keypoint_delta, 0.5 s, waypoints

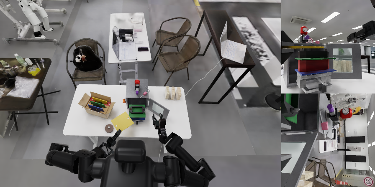R 161 1150 553, -15 22 96, 99 1 15, 44. L -146 1209 429, 58 -9 81, 3 100 9, 5. Camera 1380, 2 83 56, 100 -2 0

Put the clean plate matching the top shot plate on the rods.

R537512483489480500498479505 L515448588547496456547506456
